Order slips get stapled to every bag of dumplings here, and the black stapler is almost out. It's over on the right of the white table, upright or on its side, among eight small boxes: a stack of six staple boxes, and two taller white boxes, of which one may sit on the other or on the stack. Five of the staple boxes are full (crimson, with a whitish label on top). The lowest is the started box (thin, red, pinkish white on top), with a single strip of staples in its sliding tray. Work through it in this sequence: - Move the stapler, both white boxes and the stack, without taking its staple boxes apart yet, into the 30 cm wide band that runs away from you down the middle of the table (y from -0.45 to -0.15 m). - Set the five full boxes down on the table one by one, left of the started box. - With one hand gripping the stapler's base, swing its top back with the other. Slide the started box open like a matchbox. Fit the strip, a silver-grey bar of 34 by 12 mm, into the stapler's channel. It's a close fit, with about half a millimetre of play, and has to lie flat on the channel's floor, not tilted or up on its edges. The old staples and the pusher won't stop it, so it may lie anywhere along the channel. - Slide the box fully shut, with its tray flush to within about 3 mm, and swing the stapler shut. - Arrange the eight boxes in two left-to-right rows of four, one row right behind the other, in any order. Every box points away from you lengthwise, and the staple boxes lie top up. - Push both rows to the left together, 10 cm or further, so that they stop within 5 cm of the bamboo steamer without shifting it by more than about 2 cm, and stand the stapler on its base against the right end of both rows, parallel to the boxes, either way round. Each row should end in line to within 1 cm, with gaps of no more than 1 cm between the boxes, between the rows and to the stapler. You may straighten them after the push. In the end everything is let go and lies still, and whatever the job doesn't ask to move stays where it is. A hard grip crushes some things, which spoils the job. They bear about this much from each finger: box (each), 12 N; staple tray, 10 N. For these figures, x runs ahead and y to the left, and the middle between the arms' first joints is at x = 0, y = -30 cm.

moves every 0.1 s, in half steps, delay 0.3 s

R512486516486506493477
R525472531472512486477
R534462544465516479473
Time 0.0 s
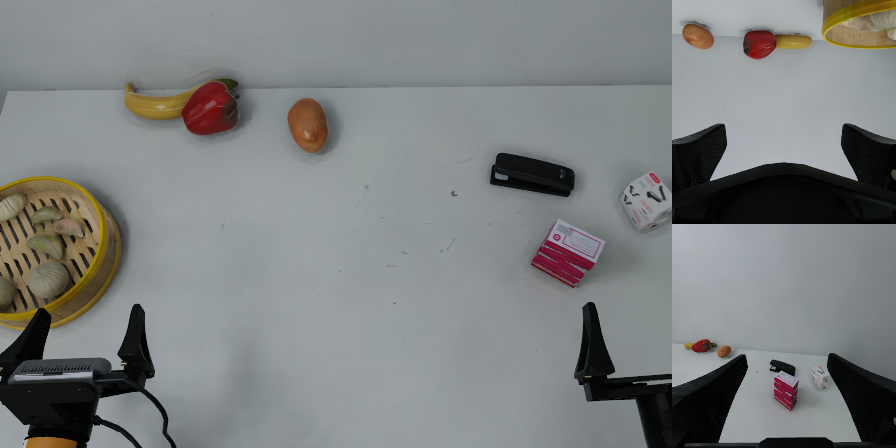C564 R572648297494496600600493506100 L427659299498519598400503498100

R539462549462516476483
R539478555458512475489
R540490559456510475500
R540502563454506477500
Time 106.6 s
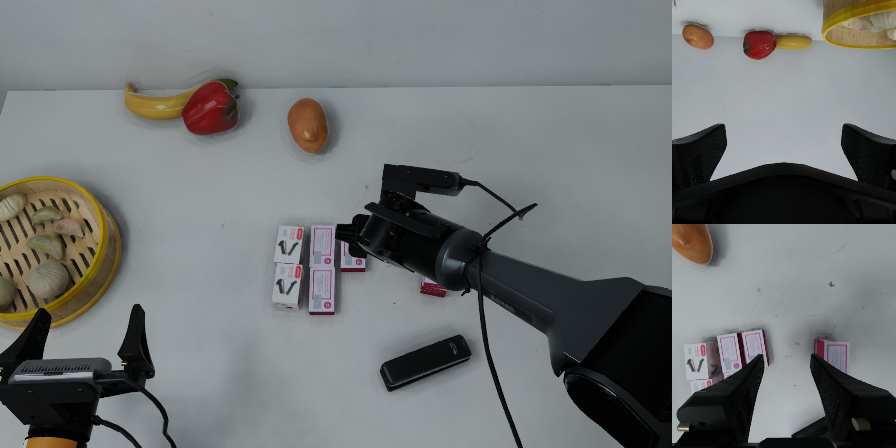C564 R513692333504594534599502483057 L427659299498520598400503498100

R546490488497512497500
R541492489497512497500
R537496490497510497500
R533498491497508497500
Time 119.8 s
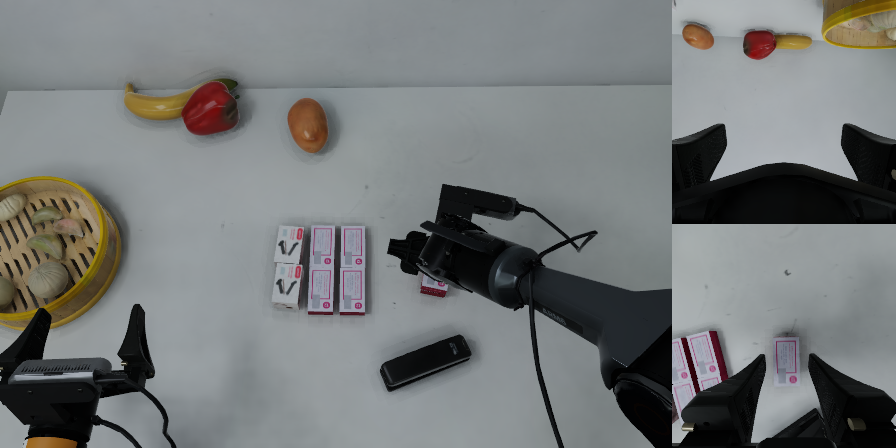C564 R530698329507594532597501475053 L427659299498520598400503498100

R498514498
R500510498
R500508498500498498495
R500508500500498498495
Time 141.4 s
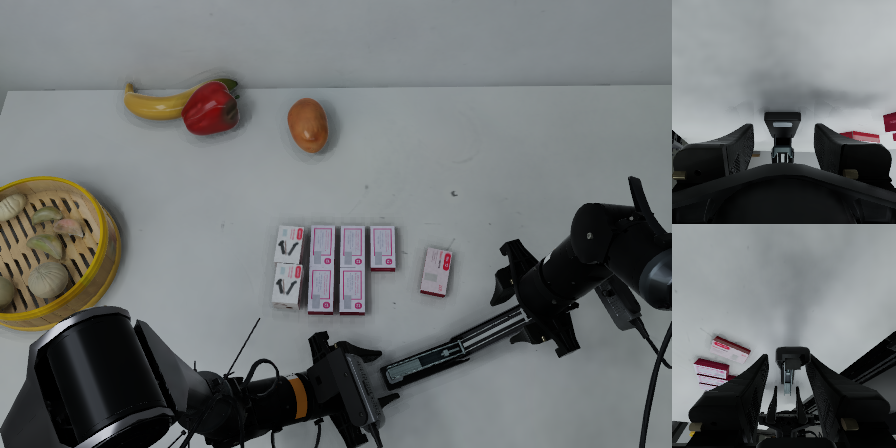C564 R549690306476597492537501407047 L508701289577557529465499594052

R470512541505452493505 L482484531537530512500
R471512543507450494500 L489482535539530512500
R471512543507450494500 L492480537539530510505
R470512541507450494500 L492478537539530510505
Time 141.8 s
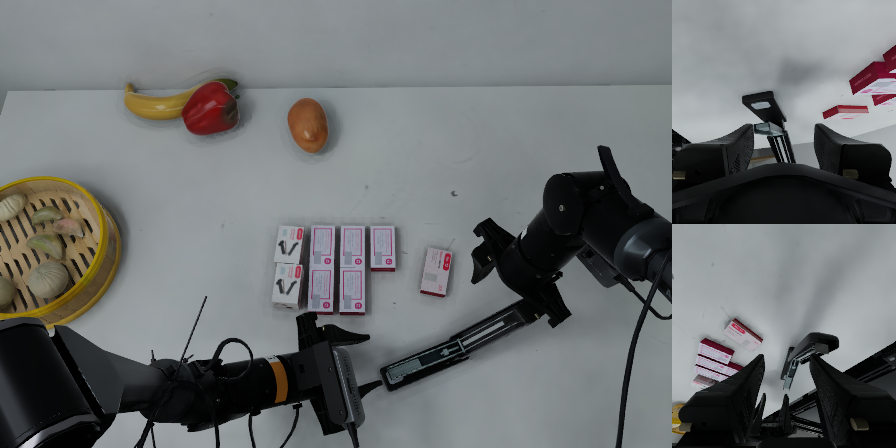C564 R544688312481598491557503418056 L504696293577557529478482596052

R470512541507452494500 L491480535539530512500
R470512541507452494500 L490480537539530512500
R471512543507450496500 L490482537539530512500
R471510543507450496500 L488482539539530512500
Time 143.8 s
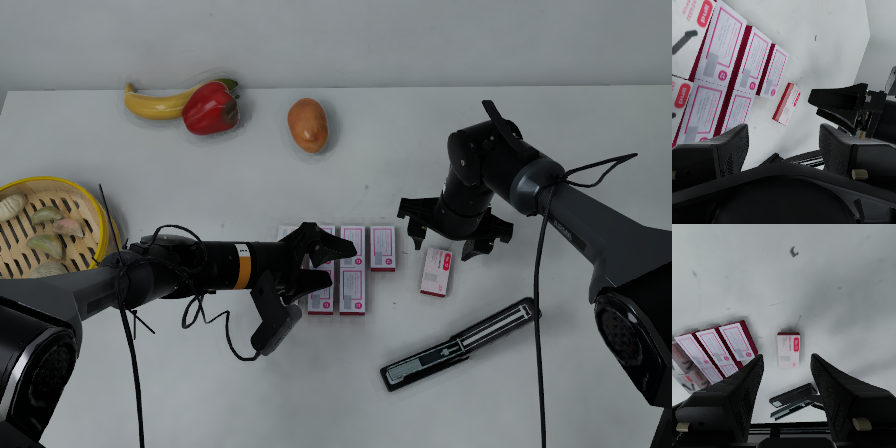C564 R530695332491599493597507475058 L495686323580555522549418528062

L499492513515512503500
L502494508509508502500
L503496503504506499500
hold
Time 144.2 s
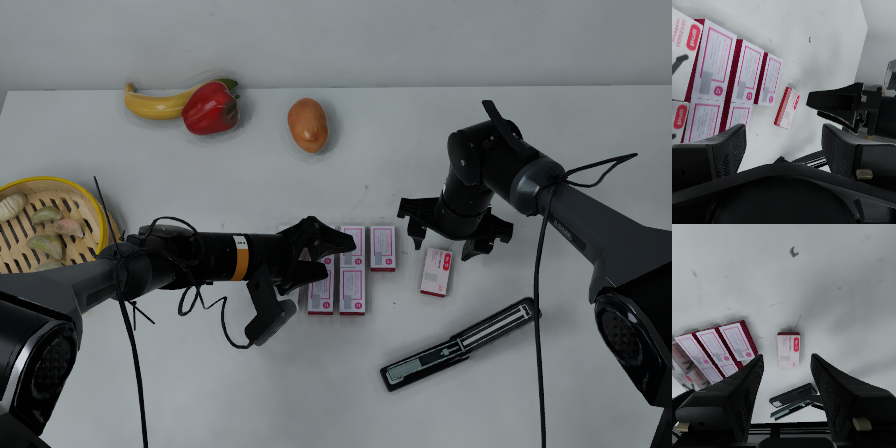C564 R530695332491599493597507475058 L494685326580556522552417519065

hold
hold
hold
hold
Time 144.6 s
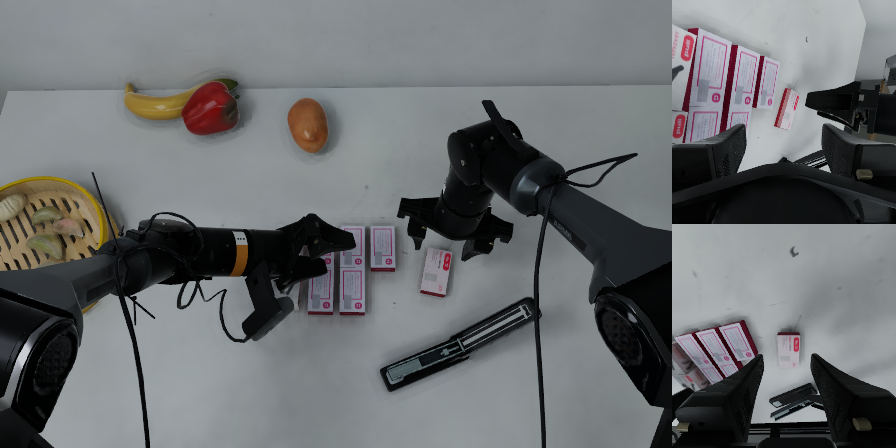C564 R530695332491599493597507475058 L494685326581556521553417515065

hold
hold
hold
R500520500493498497495
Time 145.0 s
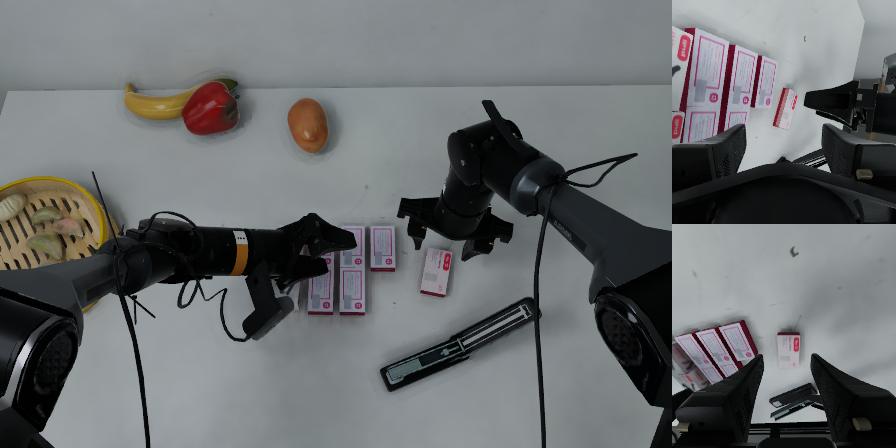C564 R530695332491599493597507475058 L494685326581555520553416515065

R500534502486498493495
R502542502484496491495
R504534501486498493500
R502528502493498495500
R503522503
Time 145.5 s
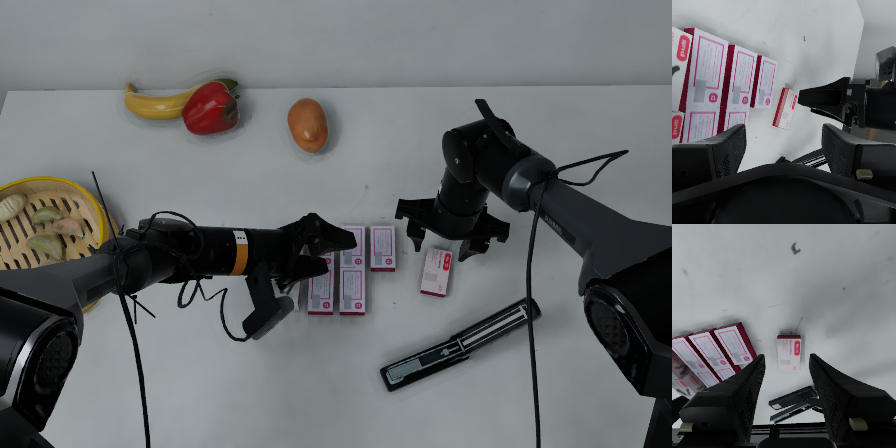C564 R530698333493599489597504476053 L494685326581555520553416515065

R503520503
R501518506
R502518508
R500520508
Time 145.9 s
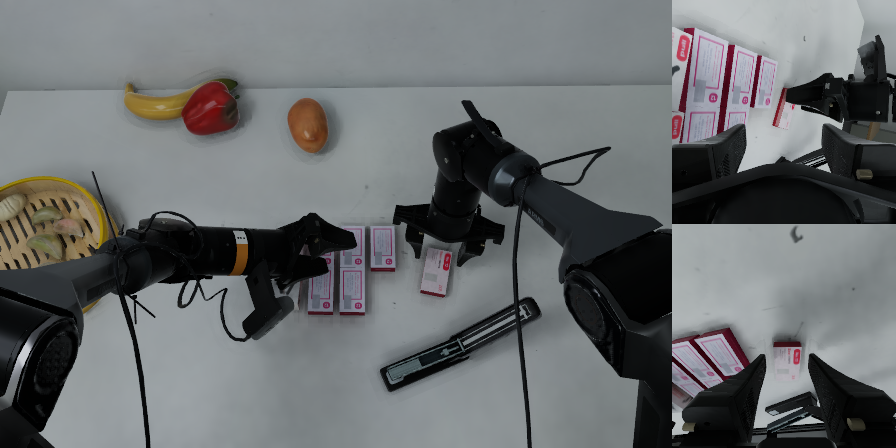C564 R530703332496599484597500477052 L494685326581555520553416515065

R500518510
R502514508
R501508506
R501504506502500502495
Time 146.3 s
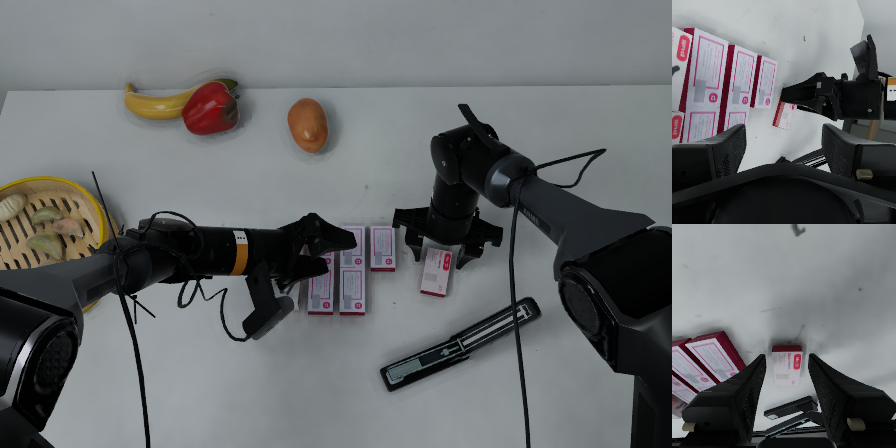C564 R530705332497598483597499477052 L494685326581555520553416515065

R501504504502500502495
R501504504502502502495
R501504504502502500495
R500504502500502500495
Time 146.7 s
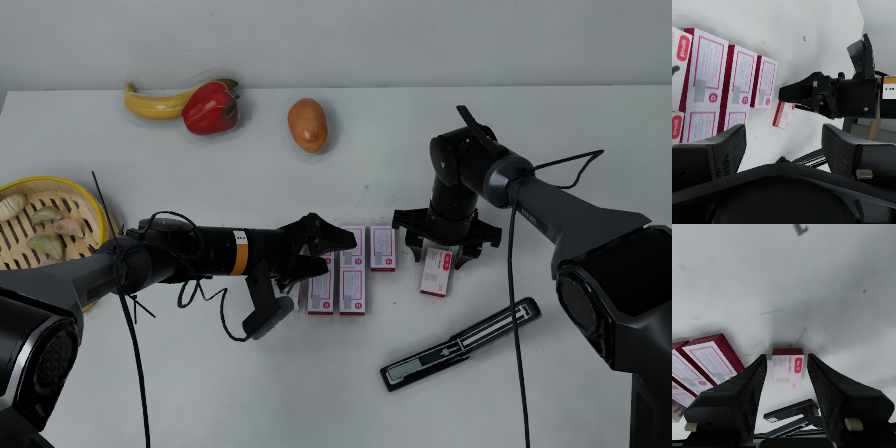C564 R530706333497598483598499478049 L494685326581555520553416515065

R502504500500502500495
R502502500500500500495
R502502500500502500495
R502500500500502500495
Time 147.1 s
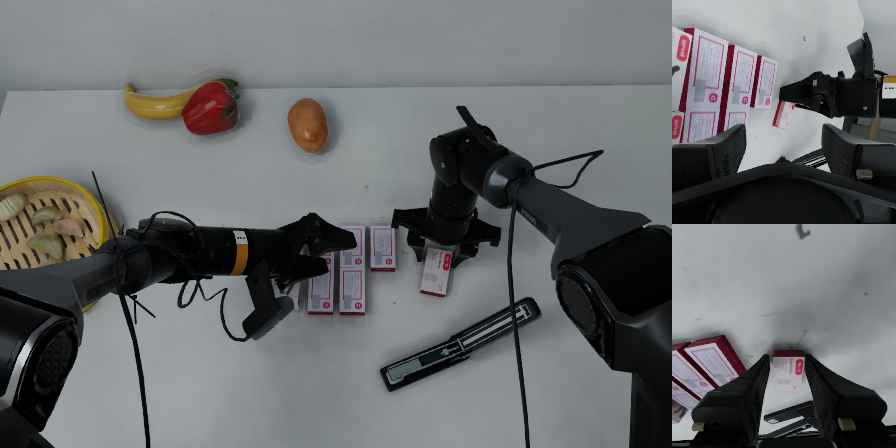C564 R530706333496599484598500478042 L494685326581555520553416515065

hold
hold
hold
hold
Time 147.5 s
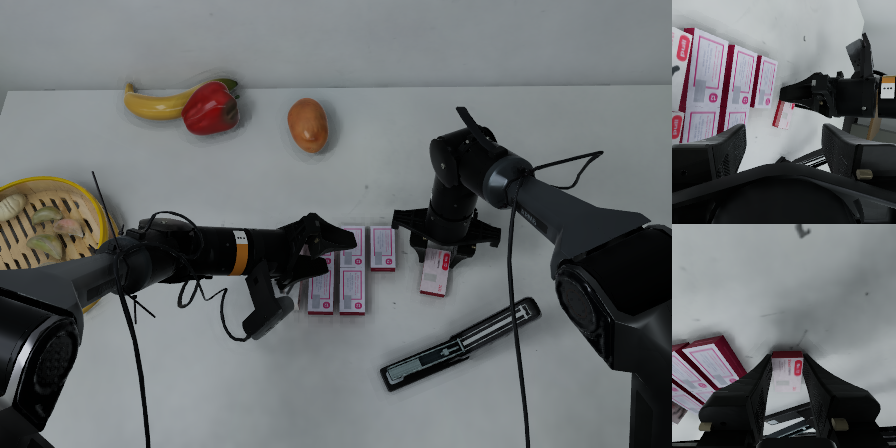C564 R530707333496599484598500478036 L494685326581555520553416515065

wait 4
R509488504500514500500
R516476507498530500500
R525476511500540500500
R529482512500544502500
R531488510498546502500
R531492512498546502500
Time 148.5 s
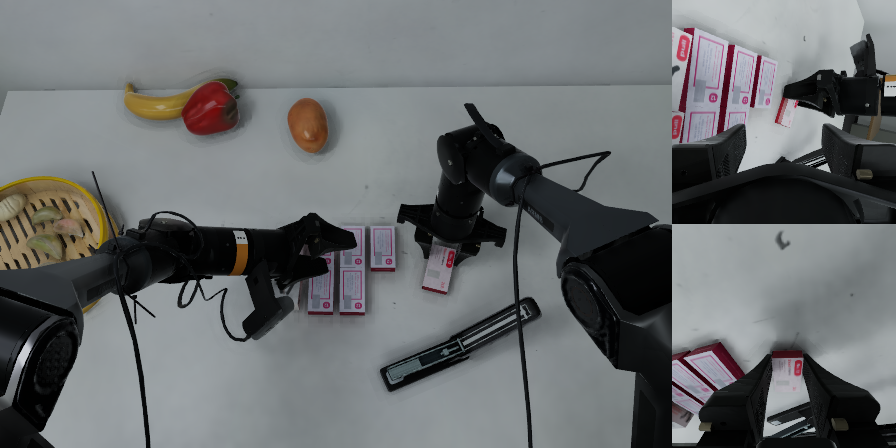C564 R533705334496599485595499468036 L494685326581555520553416515065

R527492512498544502500 L528504508
R524492515501542504500 L557508516
R517492511501532504500 L559510518
R517494511501530504500 L564512521
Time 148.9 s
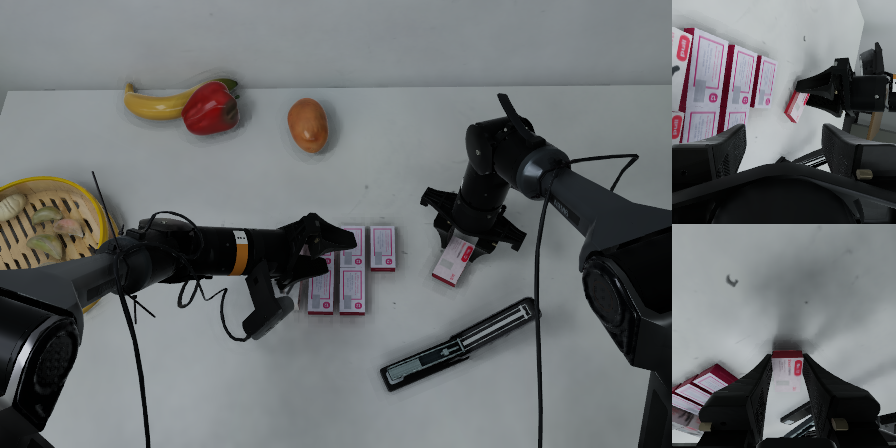C564 R539704336493599486584498446036 L494685327581555520553416515065

R517494513500532502500 L569512524498494502500
R515494511500528502500 L560510522498494502500
R517492513500532502500 L564510523498494502500
R519492512501534504500 L571512523498494502500
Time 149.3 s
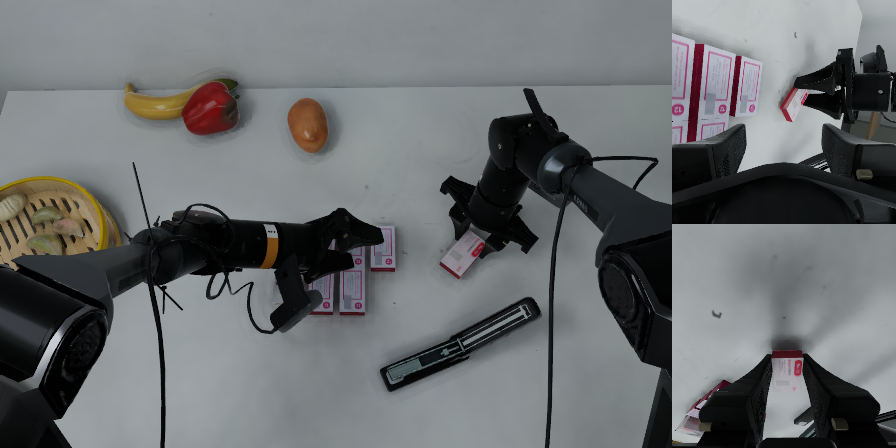C564 R544704338490599487572498430036 L504686329582554519553416513065

R515492511501530504500 L562512519498494502500
R517494511503530503500 L564512521
R519492512502532502500 L569512524
R515492511500528502500 L560510522
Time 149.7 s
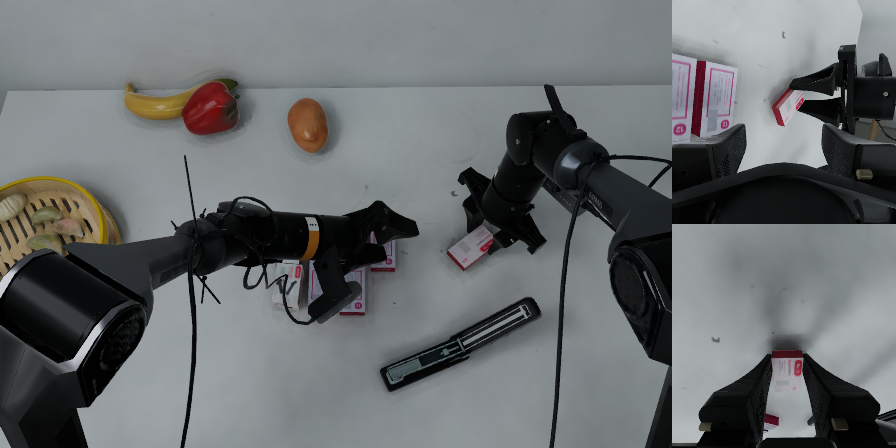C564 R548704340488599489558498419036 L516688332581555519554416512065

R517494513500532502500 L564510519
R517494513501532504500 L564512519
R515496513503530503500 L557512516
R508502510503522503500 L546516514
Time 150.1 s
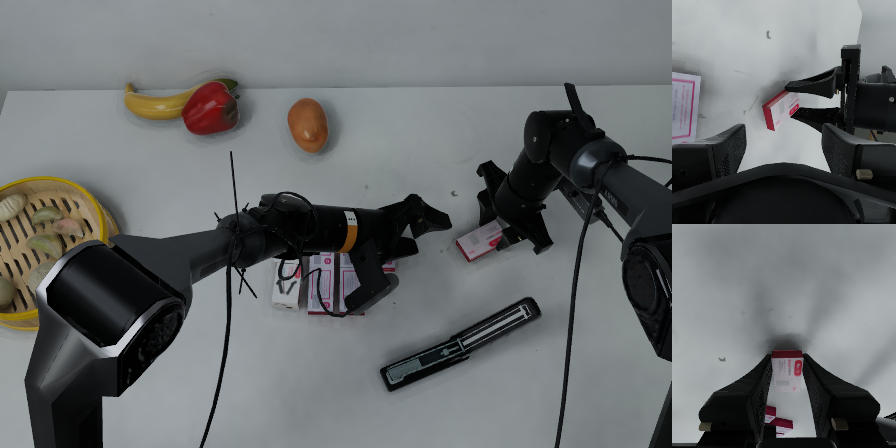C564 R552704341487599492544498410036 L527690335581555520553416513065

R504508507502514502500 L537518512
R499510506500510502500 L533516511
R497510505500506502500 L526512509
R497506503 L520512506
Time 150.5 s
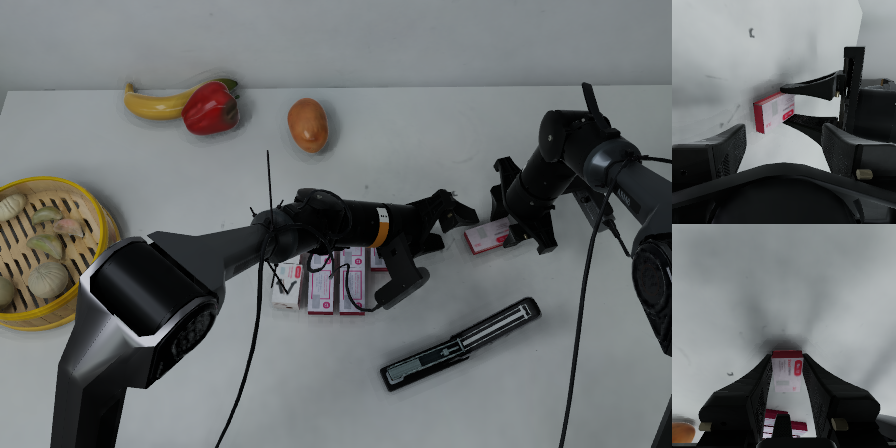C564 R555705343486599494530499404036 L536692338581555520553417514065

R494504501 L516512507
R494504499 L513512505
R494504499 L513512505
R494504499 L515510505
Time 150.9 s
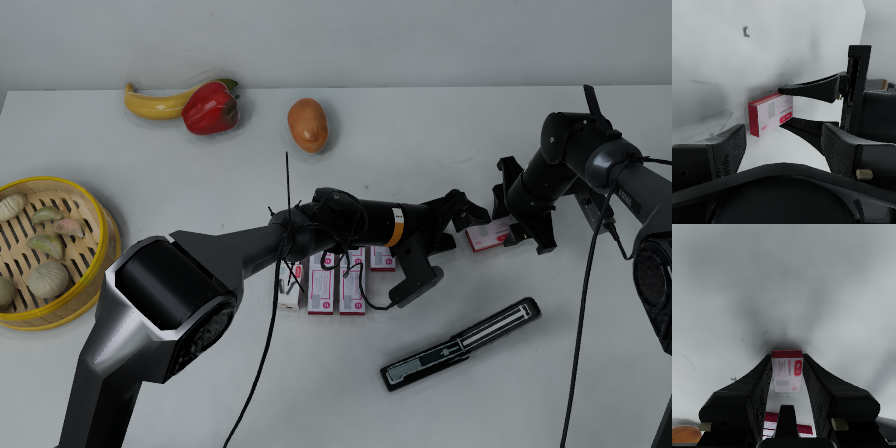C564 R556705343486599496527500404036 L540694339581555520554417514065

R496502499 L513508505
L510504506
L505500505
L503498503
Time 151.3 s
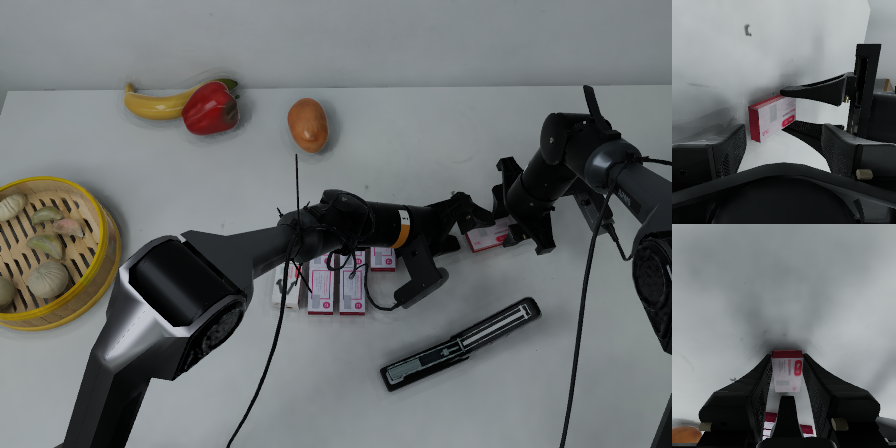C564 R555706343485599496526500403036 L542697339581556520554417514065

L503498503
L503496503
L503496503
L502498502
L500496502
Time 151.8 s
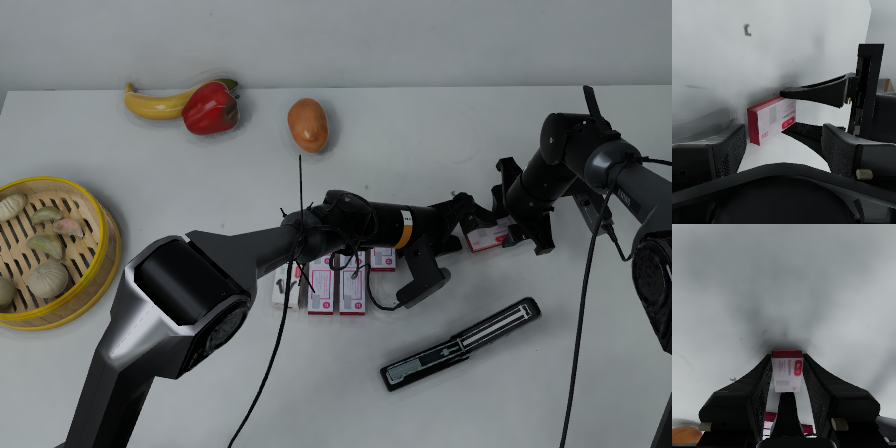C564 R555706343485599495526500403036 L543698340580556520554417513065

L500496502
hold
hold
L500502500502500498500
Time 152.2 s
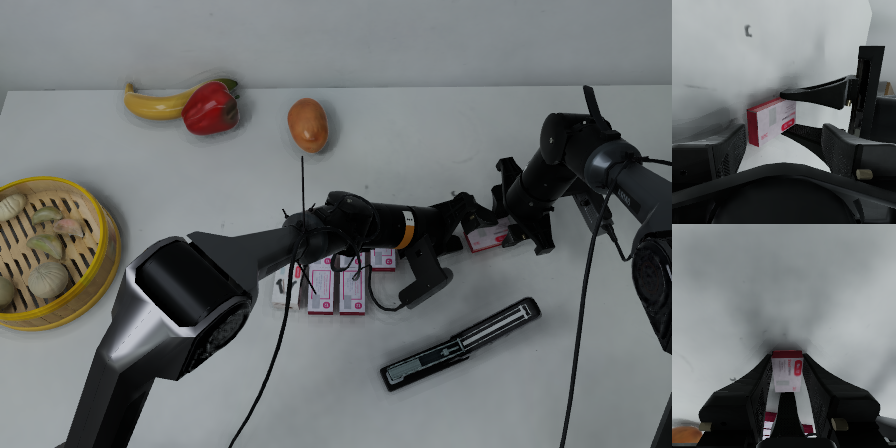C564 R555706343485599495526500403036 L543698340580556521554417515065

L502508500
L502510498502498500500
L499520494
L497528495
L495528495
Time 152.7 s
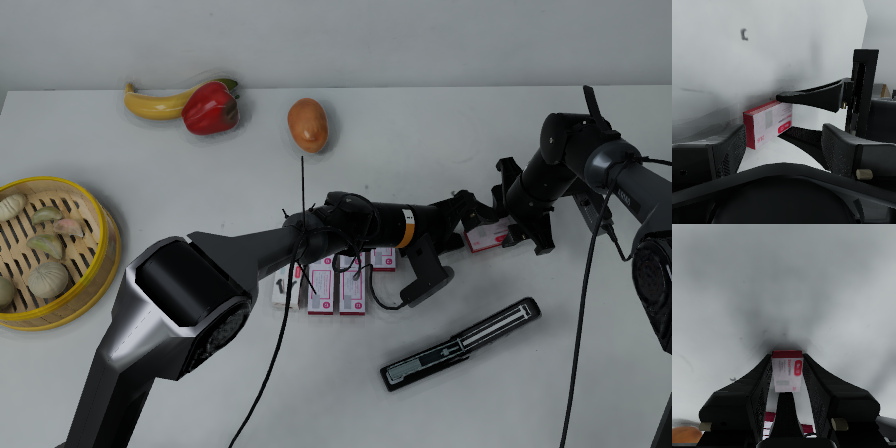C564 R555706343485599495526500403036 L543697341581555522553416514065

L495530495
L494530493
L494526493
L500500500500500500500
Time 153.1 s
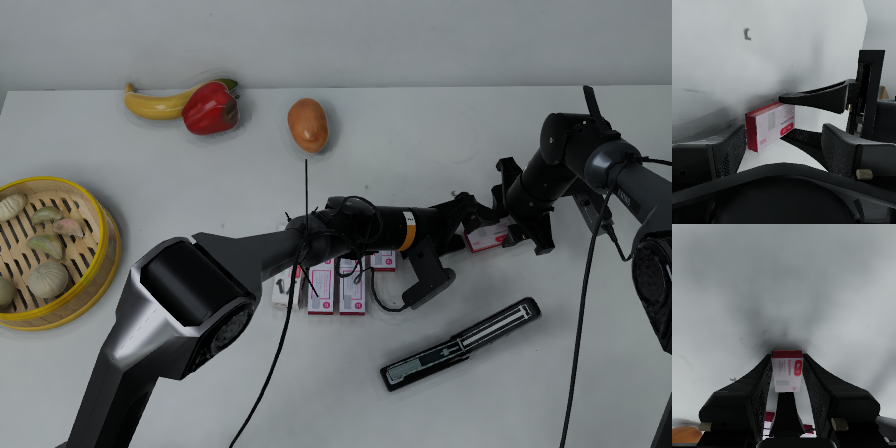C564 R555706343485599495526500403036 L544699341581555523553416515065

hold
hold
hold
hold
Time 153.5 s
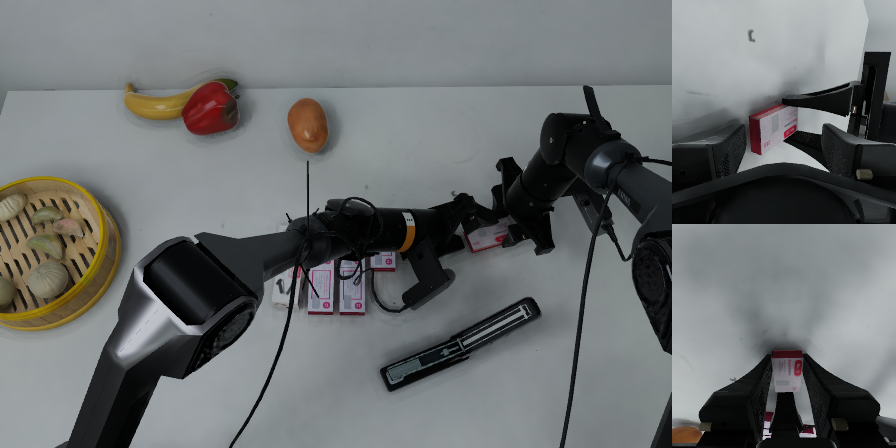C564 R555706343485599495526500403036 L544699341580554524552416515065

L503500497502504502500
L509498494501506504500
L514498497
L516500500
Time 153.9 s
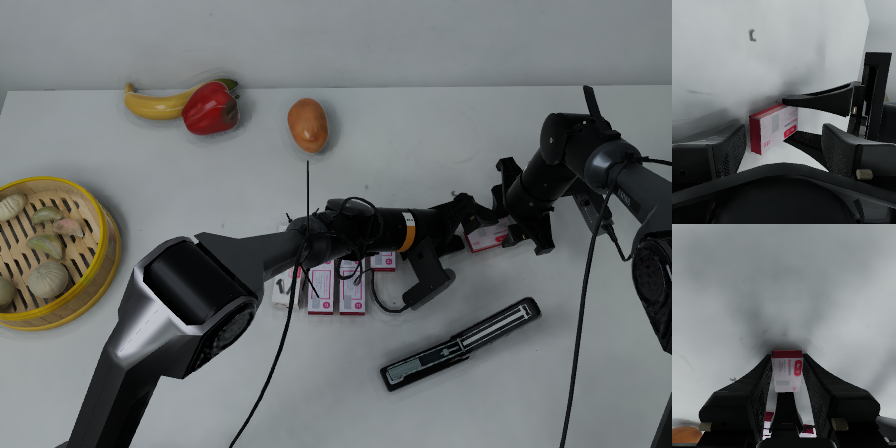C564 R555706343485599495526500403036 L544699341580554524552416515065

L513504501
L511508502
L513510501
L511508502
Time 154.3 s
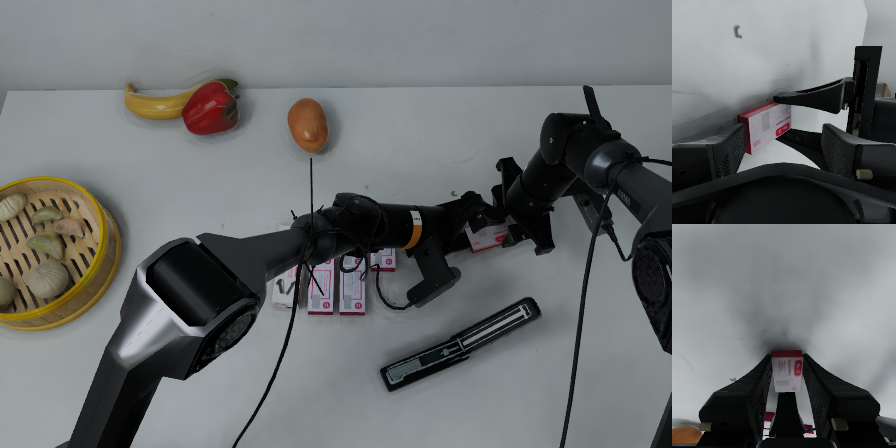C564 R555706343485599495526500403036 L546698341581555522553416513065

L513508501
L515508503
L513506503
L508504500
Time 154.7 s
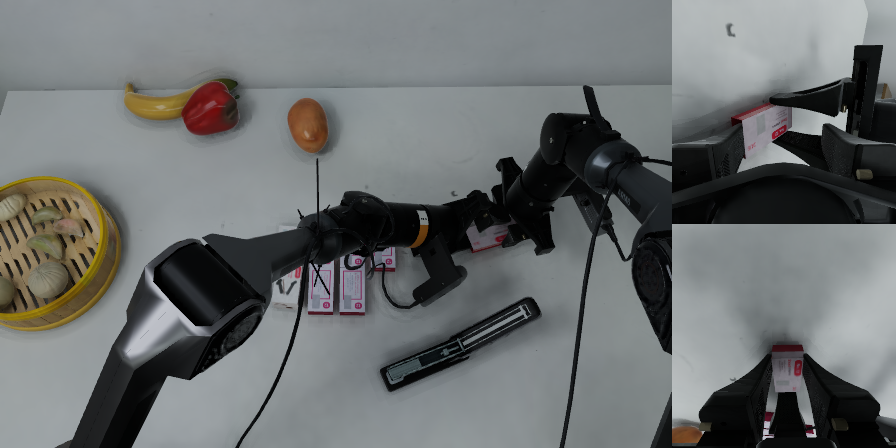C564 R555706343485599496526500403036 L548698341580555522554417514065

L505504497
L505504497
L505504497
L505504497
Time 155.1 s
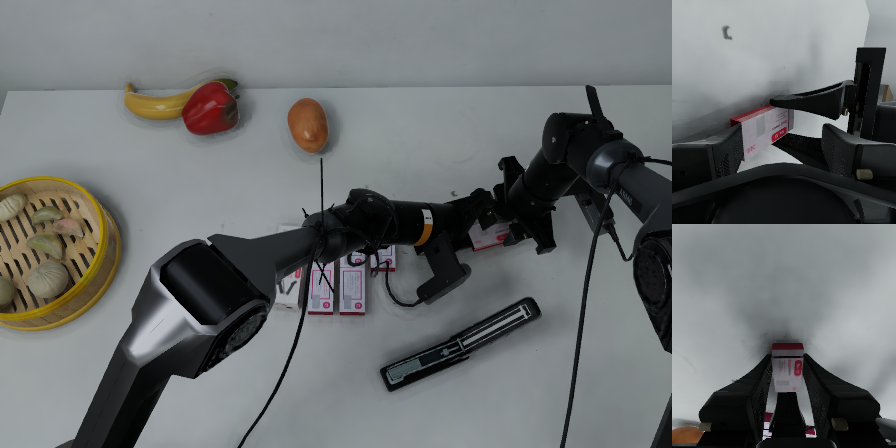C564 R556706344485599496525500403036 L549699342580556522554417514065

L503502497
R496498499 L500500500
R496498499
R496498499
R496498499
L485500495
